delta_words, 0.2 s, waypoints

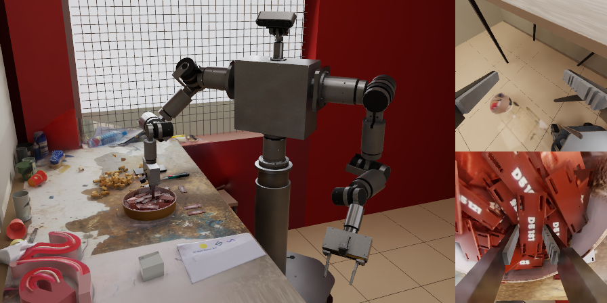R -329 823 1708, -2 100 0, -37 -1 93, 28. L 354 853 1161, -36 66 -66, -88 0 48, 78. Base. Camera 874, 0 34 94, 100 0 0

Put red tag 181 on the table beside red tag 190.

R up 15 near 2 tipaway 0 close 8 L right 0 B500500500
